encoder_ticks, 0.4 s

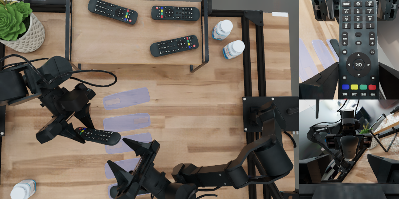R joints 30 127 66 81 71 -157, -89 28 208, 66 74 12, 61 -44 -66, 78. L joints 21 80 42 -6 65 -2, -42 116 190, -74 -59 -31, -62 44 65, 43. Camera -1 3 851, 8 -9 -99, -1 -100 9
2387,3487,2795,2967,2851,262,78,2283,2958,2526,1982,2783,2030,43

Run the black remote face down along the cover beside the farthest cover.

2352,3499,2832,2918,2823,288,79,2283,2958,2526,1982,2783,2030,0
